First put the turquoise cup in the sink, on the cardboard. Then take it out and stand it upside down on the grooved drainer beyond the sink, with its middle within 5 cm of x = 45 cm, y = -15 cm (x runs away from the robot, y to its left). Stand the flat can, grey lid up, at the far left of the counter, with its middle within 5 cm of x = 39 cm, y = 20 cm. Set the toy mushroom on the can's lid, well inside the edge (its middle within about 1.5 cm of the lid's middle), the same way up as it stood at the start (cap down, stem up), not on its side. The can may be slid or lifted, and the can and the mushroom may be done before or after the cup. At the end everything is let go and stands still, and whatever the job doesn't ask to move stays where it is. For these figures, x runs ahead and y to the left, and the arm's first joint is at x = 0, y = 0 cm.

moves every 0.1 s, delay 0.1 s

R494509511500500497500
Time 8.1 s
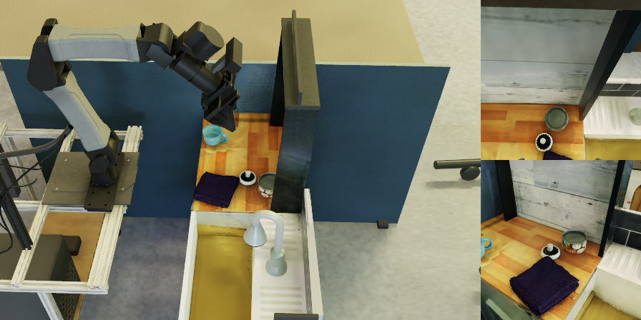C546 R498714482573568498498499400073

R488518522500499495500
R479532535501499492500
R475542541502500492500
R476546541502503490500
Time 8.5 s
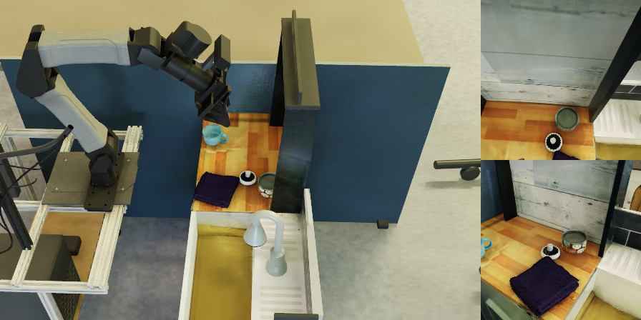C546 R491720493578562503504498400073

R479544540502505488500
R481541539502506487500
R482539537503508486500
R482538536504509485500
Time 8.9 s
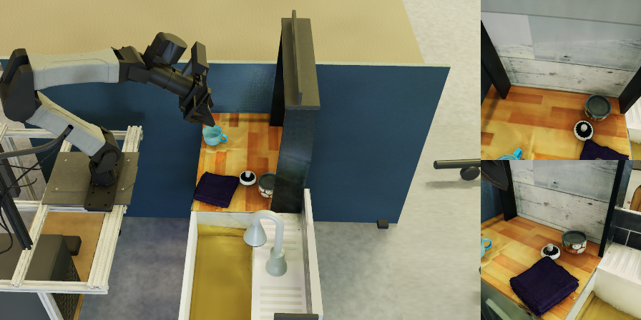C546 R483732507583555507509498400073

R481539535504509485500
R481538533504510485500
R483539532504510485500
R486540525504510487500
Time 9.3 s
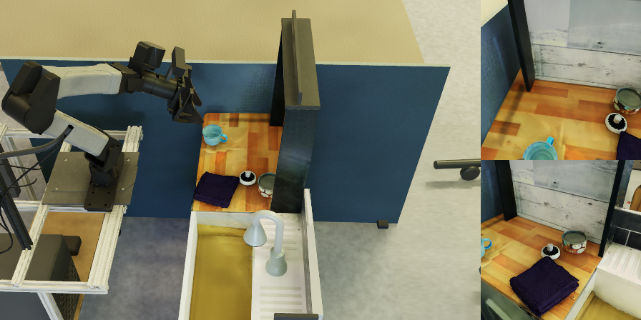C546 R474746525590543509511497401073

R489538518504510488500
R496527507505510490500
R500519501505508492500
R501510496505506495500
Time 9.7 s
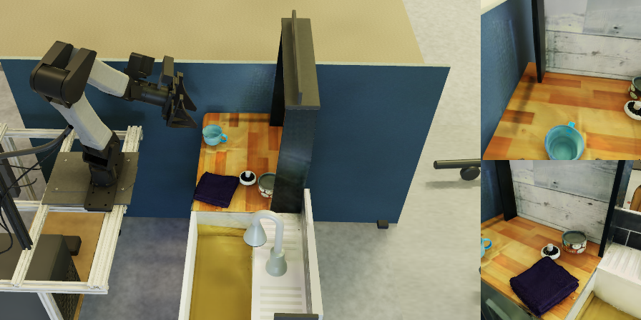C546 R471755531593536506507497400073

R500508494503504497500
R498509493
R496512492
R495515490496501501500
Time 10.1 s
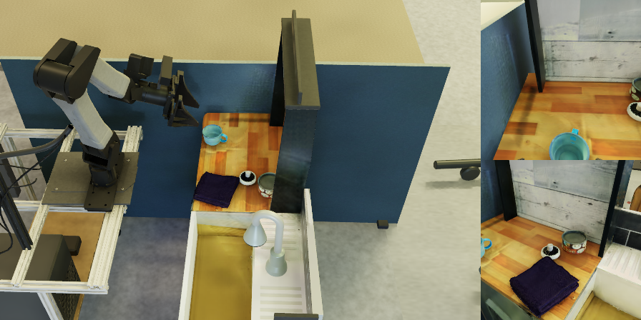C546 R472754532595531505504503400073

R495516490496501502500
R496514491496501502500
R498508495
R499503498
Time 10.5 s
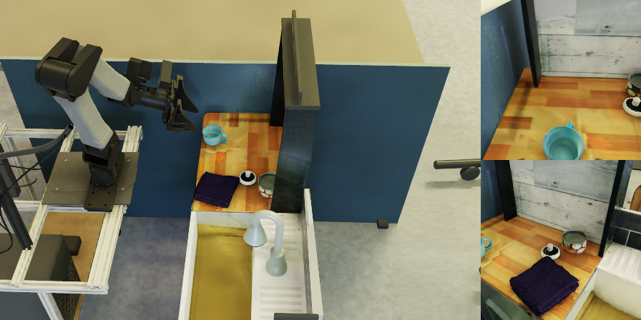C546 R471757530595532503503501400073

R499502498
R499502499
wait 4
R510502499
R521504499
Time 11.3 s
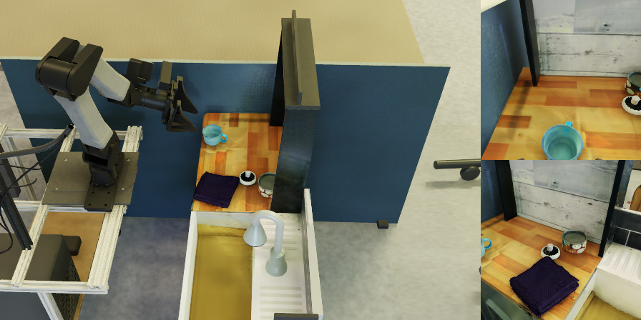C546 R471758530595532503502501400073

R529506500
R533506504501497499500
R526503510503495498500
R519500513504494498500
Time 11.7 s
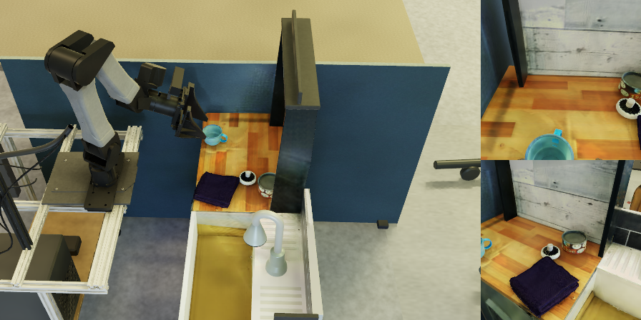C546 R480763527594534497498496400073

R512495514505494497500
R508493512504495498500
R506494509503496498500
R504495507502497499500
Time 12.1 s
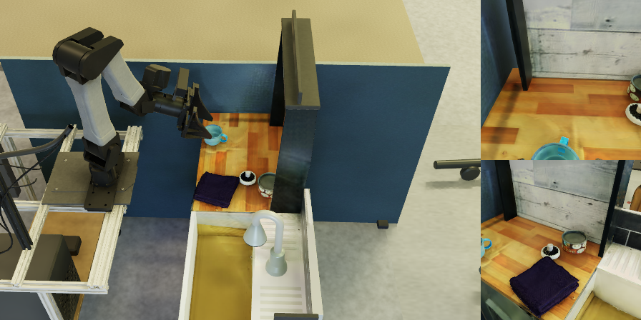C546 R481763529595533500501499400073

R504495506502497499500
R504496505501497499500
R504496504
R502497503
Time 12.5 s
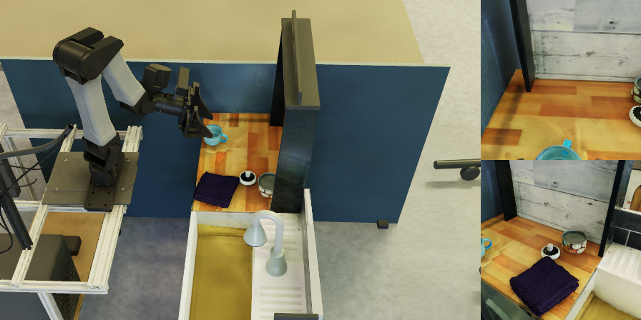C546 R482762530595532502502499400073

R501499502
hold
hold
hold
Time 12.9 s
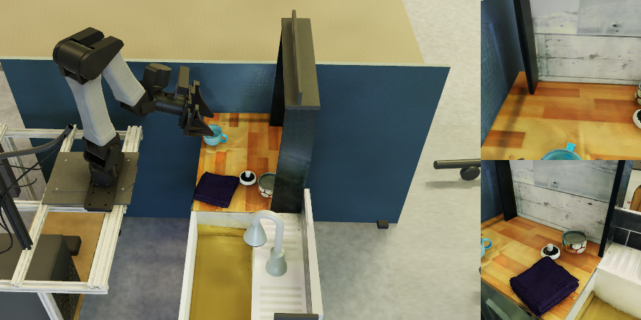C546 R482761530595531504504500400073

hold
R501507499
R501512499
R501517499
R500517499501501500500
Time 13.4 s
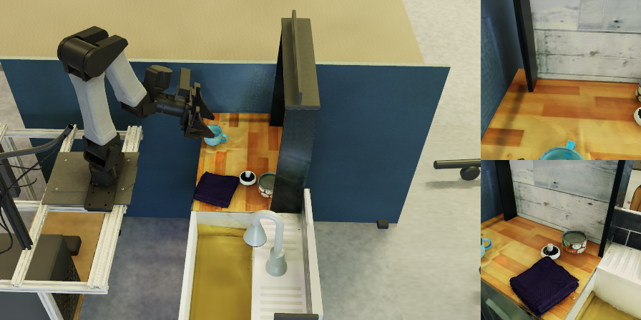C546 R483765530595532503503498400073

R500510500
R501504501503501498500
R501499501504501498500
R501498501503501498500
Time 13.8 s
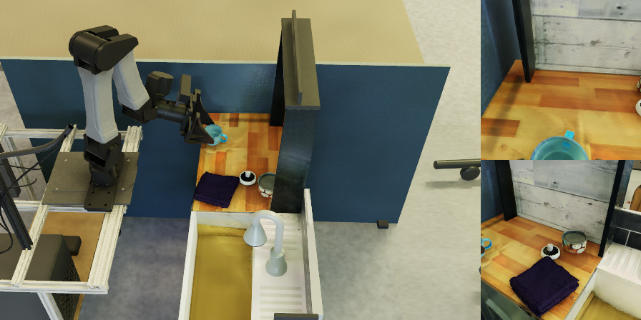C546 R483769530595532503503498400073

hold
hold
R499500499501501500495
R499501498501501500495
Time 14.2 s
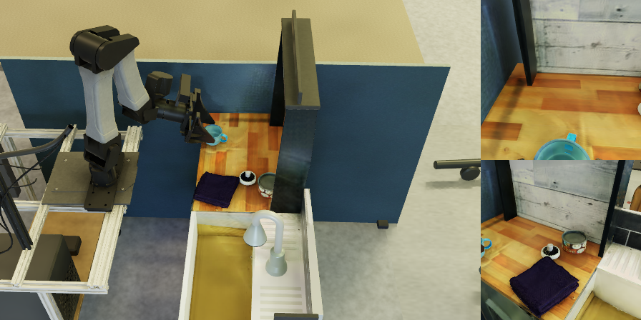C546 R483768530595532503503500400072

R499501498501501500495
R499501498501501500495
R500500499501501500495
R500500500501501500495
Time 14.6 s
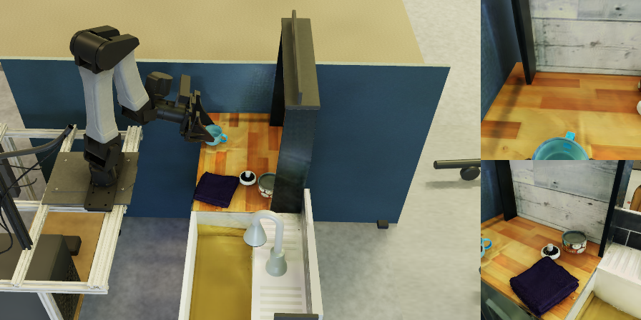C546 R483769530595532503503500400060

R500500500500501500495
R500500500500500500495
R498487499499500500495
R497473499499500500495
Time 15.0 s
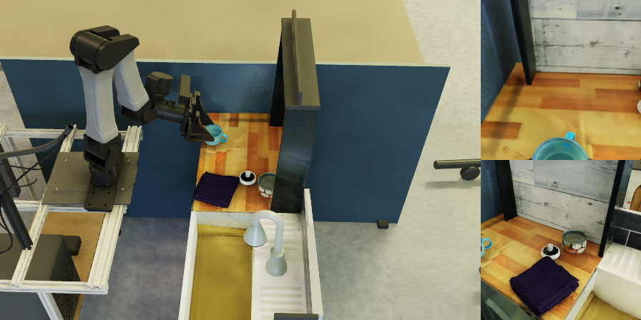C546 R482769530595532503503501400055

R495460493499502502495
R496453487499504505509
R497464469497509514500
R497478452494512523500
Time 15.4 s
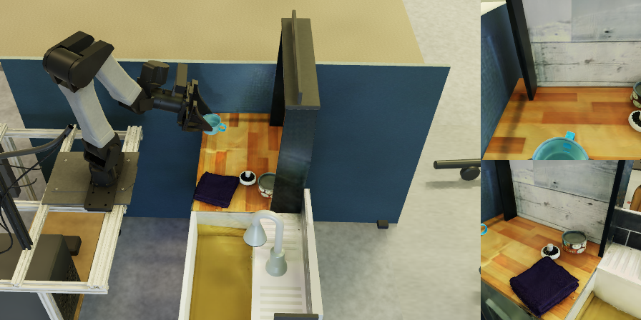C546 R482755529595531502501506400055

R494497434494515532500
R487509429496515538500
R482514432503515541500
R480512438509514540500
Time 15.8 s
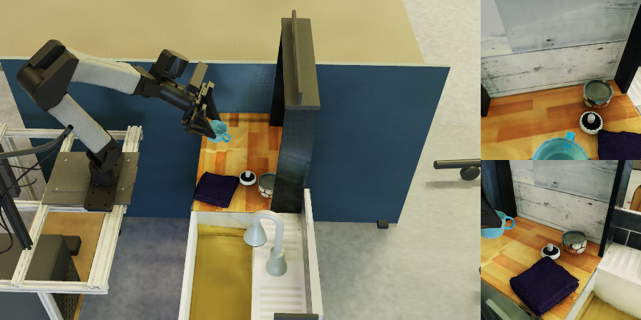C546 R486750504581555479473502404055

R480508446517514536500
R482507454521514533500
R483510460525514530500
R484509464527514527500
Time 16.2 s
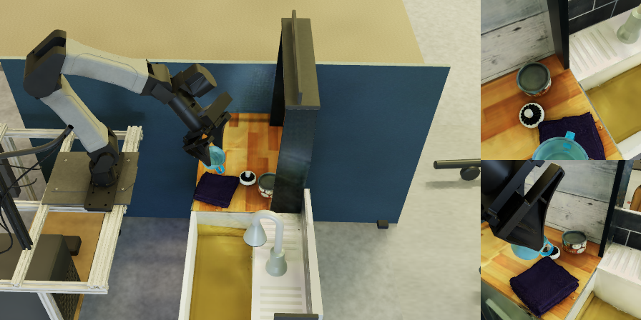C546 R485751482553580472447506416055

R486507467530515522500
R490504469531515518500
R493502471533516514500
R495501472533517510500
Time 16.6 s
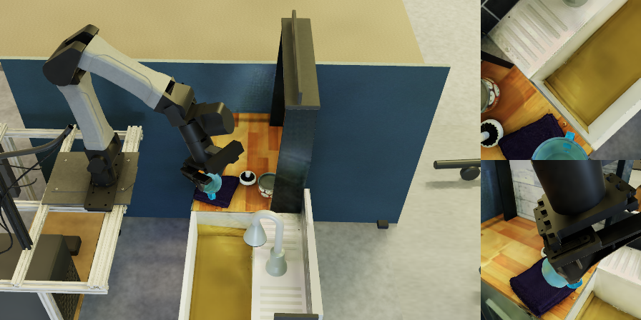C546 R483755467532593483426513433055

R497501474533518506500
R498501475533519504500
R501501476532520502500
R504501476532520500500
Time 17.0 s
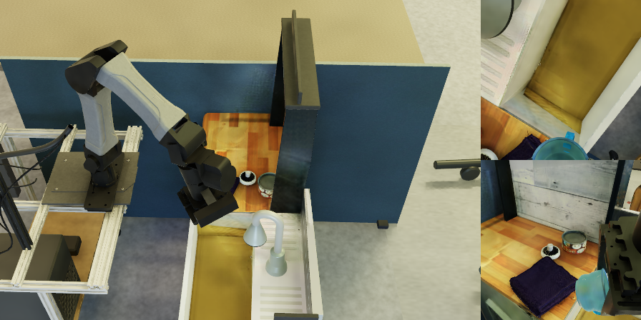C546 R482759453522597504411522460055

R507502481529517499500
R509504485527514499500
R510501494521509499500
R509498498517505498500
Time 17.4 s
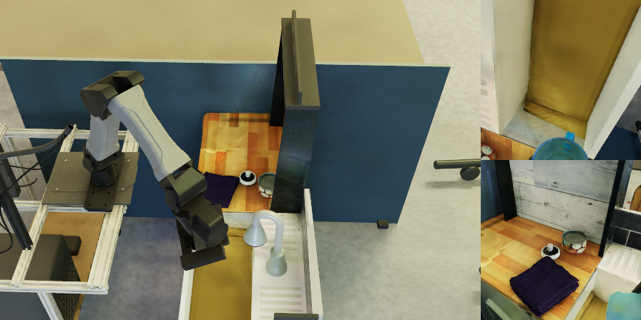C546 R483765442523594526404527488055

R507492503511503498500
R505489504507501498500
R504489504505501498500
R504490503504500498500
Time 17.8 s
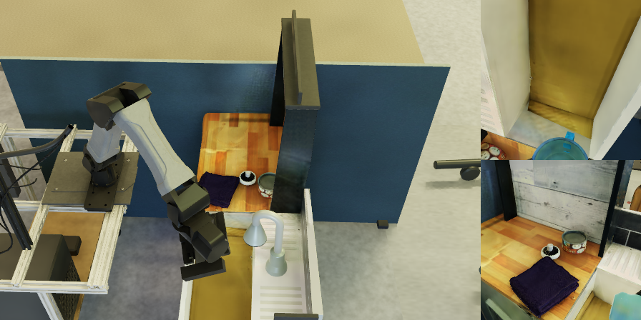C546 R484765442524592532404528491055

R504490502503500498500
R504490501503500498500
R503493501
R501496501
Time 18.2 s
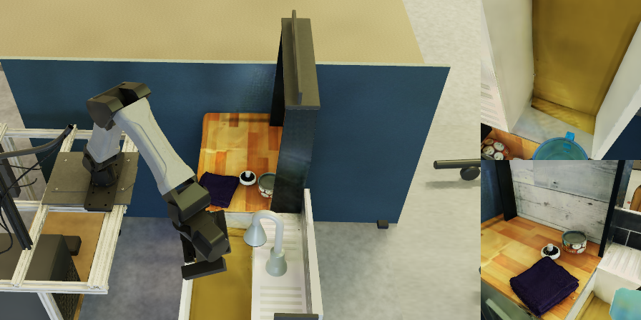C546 R485763442525591533405530492055

hold
hold
hold
hold
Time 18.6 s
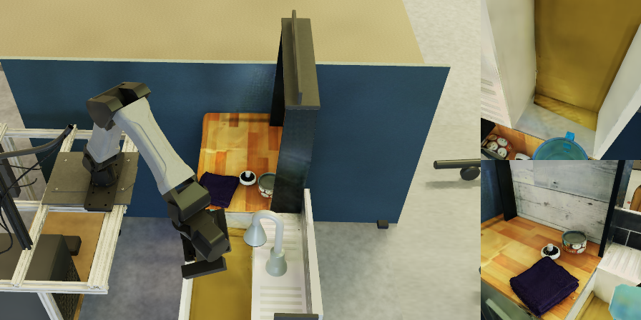C546 R485763443525590535405530493055

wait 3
R506509503502499502500
R511517506505499505500
R517527511508499507500
R519531517510499509500
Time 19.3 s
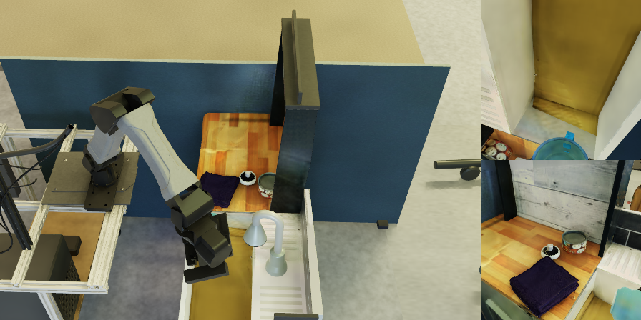C546 R487768442522590538404527493055

R518531518510501510500
R515530515509504511500
R510531509507508511500
R506533505505510512500
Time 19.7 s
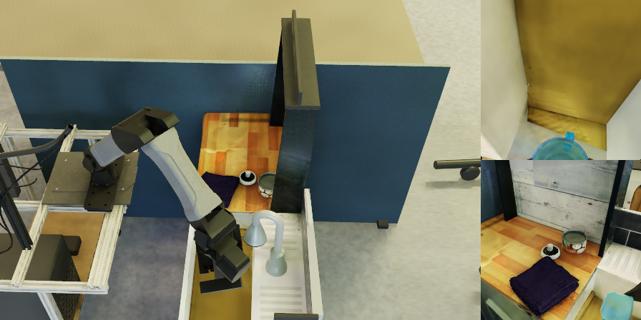C546 R491778446514588546402518495055

R505534503504510511500
R506535500503510510500
R506531496500507504500
R505527492498505499500
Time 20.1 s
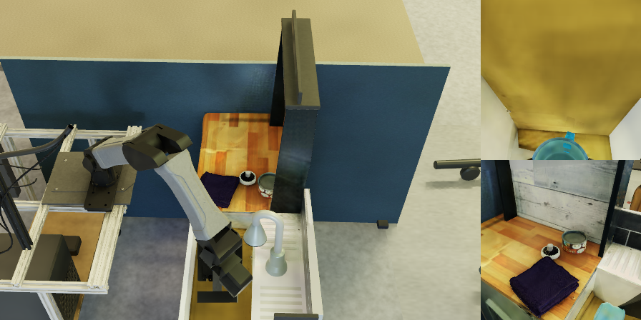C546 R491788447508585552400506505055

R504521488496503495500
R503520486496502494500
R503521484496502494500
R503522482495500495500
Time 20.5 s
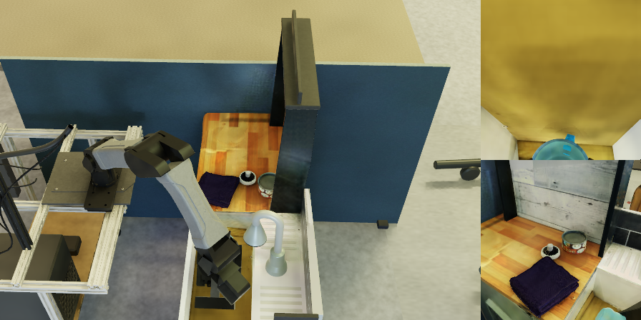C546 R491792445511584553401507510055

R503522482495499496500
R503520483495498497500
R502517484495498498500
R502514486495498498500
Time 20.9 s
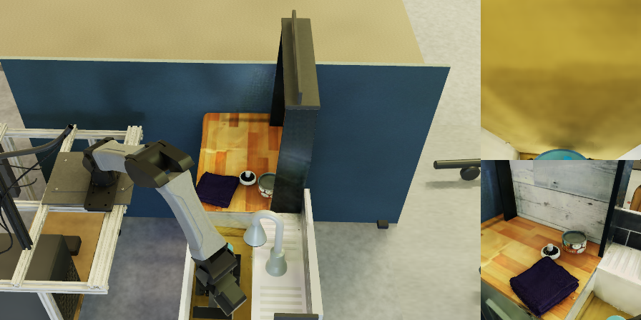C546 R492796442513584553401509510055

R501511488495498498500
R500509492495498499500
R500508494495498499500
R500507494496498500500
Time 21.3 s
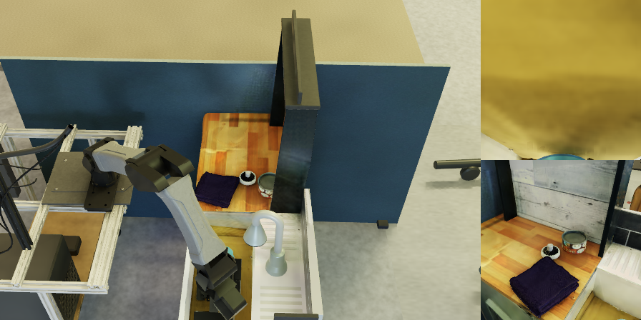C546 R492797440514584552401511510055

R500507494496498500500
R500507495496498500500
R499507496496499500514
R499507496496499500509
R498505498
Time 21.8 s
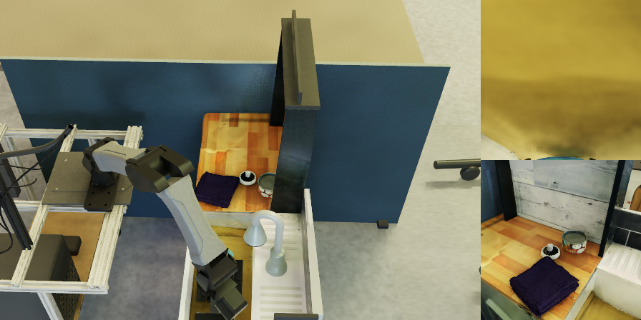C546 R493798439515585550401512509069

R497503501
R499503501
R499503501
R499502501
R499502501
R500498501
R501493501
R502486501
R502478501
R502469504498499500500
R502459507497498499500
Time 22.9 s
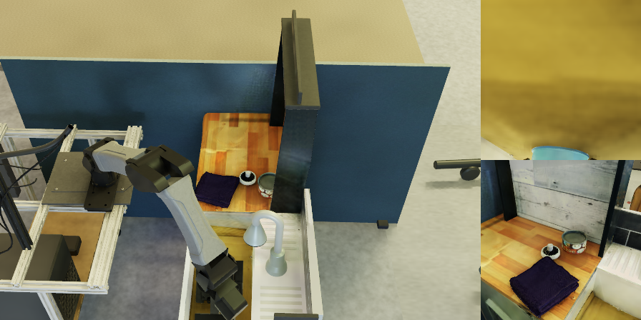C546 R492798439513586550401510508062

R502448514493494497500
R506440521490491495500
R506442524486491494500
R507449521483493493500
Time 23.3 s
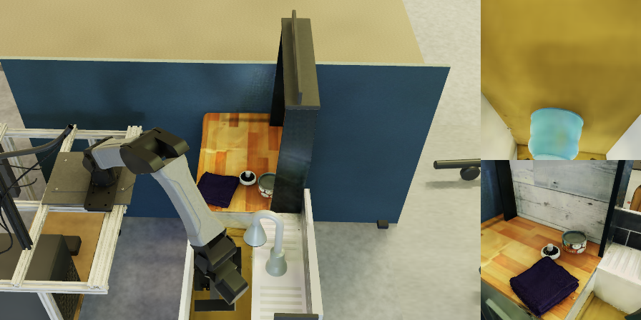C546 R491789443511589545401511502062

R504463512481501493500
R502473503479507494500
R503481496477512494500
R505483493476514494500
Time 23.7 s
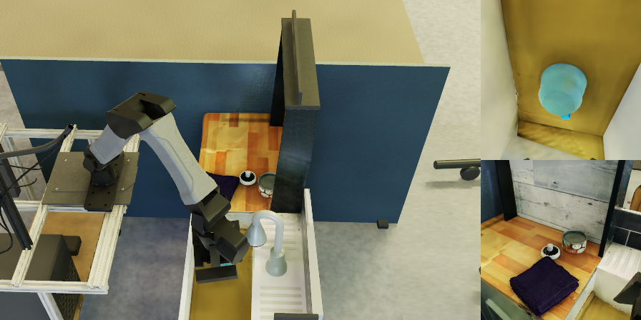C546 R488780448514596525401516496062

R508483492475515493500
R509482491474516492500
R509483490474514493500
R509484490474513495500
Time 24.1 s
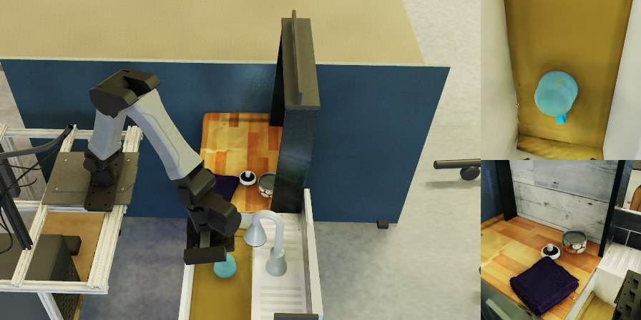C546 R487780448518598502402518501062

R510486490474510498500
R508489491474509501500
R506490491473508503500
R503491492473507504500
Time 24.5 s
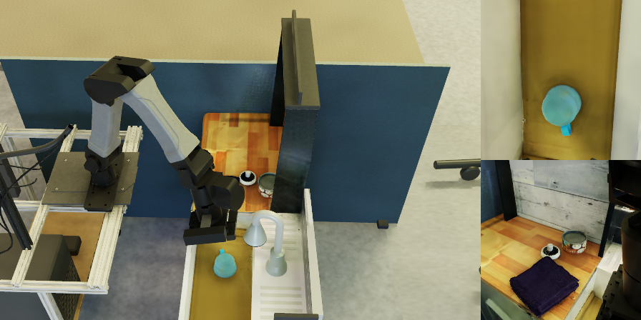C546 R490780447516595473401517501062

R501491492473507505505
R499491492473507505505
R498492491473507506500
R496496492474506507500
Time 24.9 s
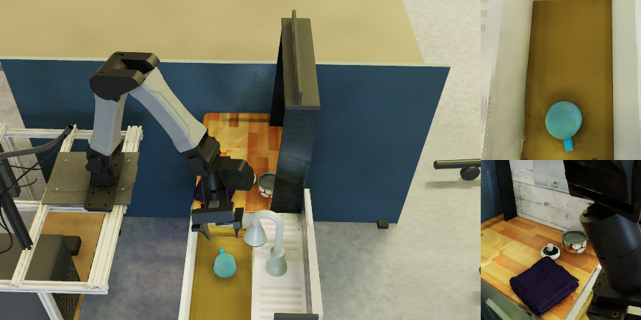C546 R491780445510586450401512499067

R493500493475506508500
R493501494476506508500
R495498495480506506500
R497496495484505504500
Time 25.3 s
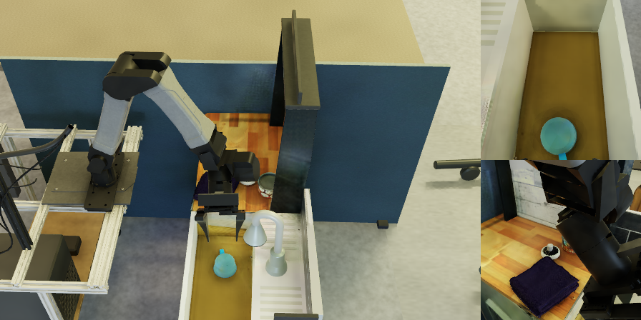C546 R490782444501569428400501500067

R500493496490504501500
R502491498495503500500
R503491500
R503493502
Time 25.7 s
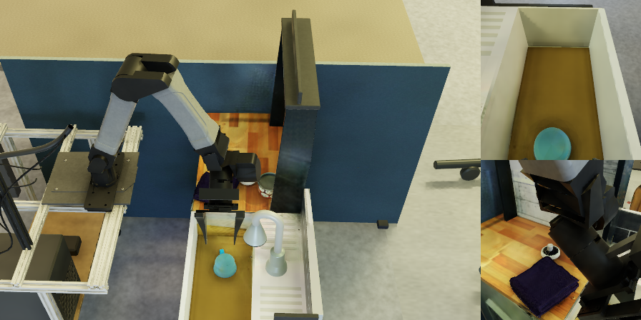C546 R490781442498562422400500502067

R502495504
R502496504
R501496504
R498498504
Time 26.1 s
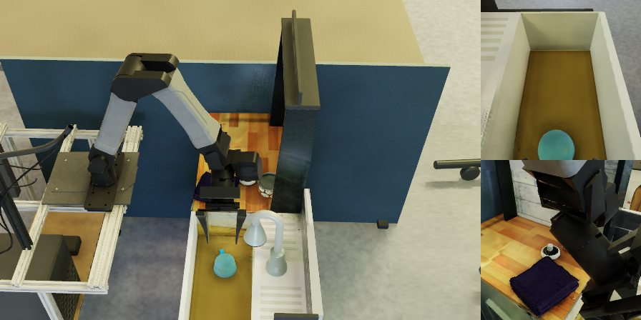C546 R491780442498562422400501503067

R497500503
R498500502
hold
R502499501
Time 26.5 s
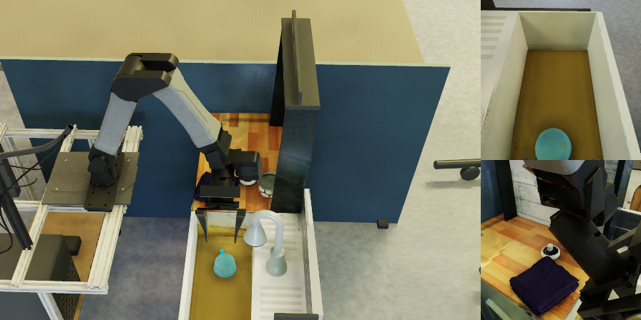C546 R490780443497562422400499503067

R502499501
R503499501
R503499501
R502499501
R502499501
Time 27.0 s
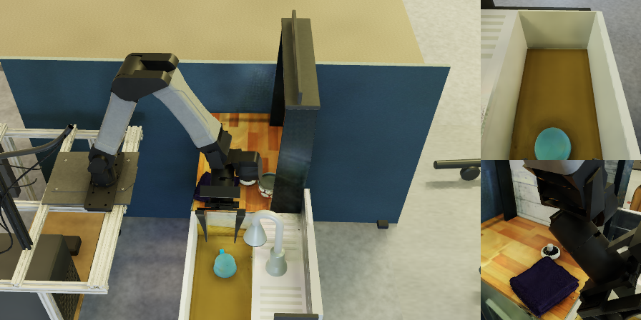C546 R490780443497563422400499503067

hold
hold
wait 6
R502502493496499499500
R504506487493498499500
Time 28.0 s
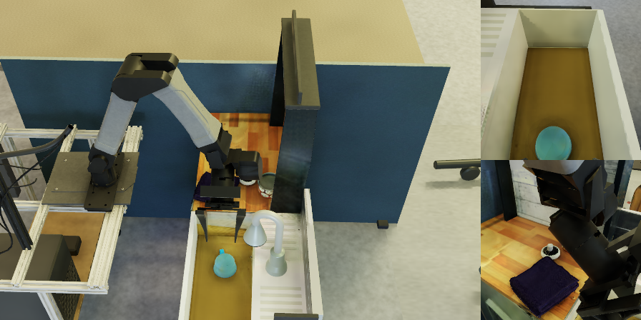C546 R490780443497563422400499503067

R505510480489496499500
R500516475486496501500
R495524478487497504500
R491528480489498505500
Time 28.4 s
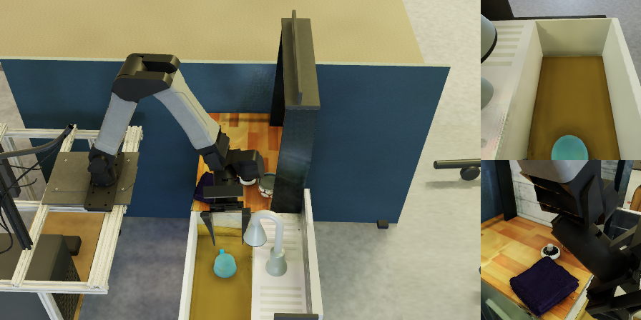C546 R495782439505556418400505498067

R491528484492500505500
R490528488494500504500
R489528491496501504500
R487528492496501504500
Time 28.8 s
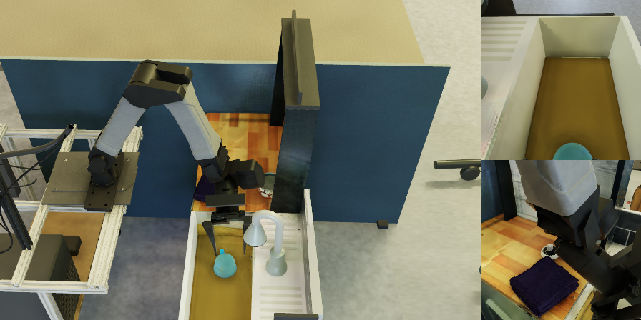C546 R496787437506553415400505496066

R487526493497501505500
R487526494498501505505
R488519495499501504505
R489515496499501504500
